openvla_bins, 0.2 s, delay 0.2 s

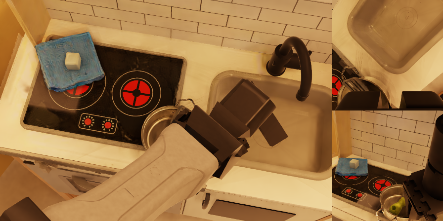R 31 78 742, 8 4 100, 53 84 -8, 3. Camera 780, 0 -35 -94

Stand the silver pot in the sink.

140 125 129 128 138 155 0
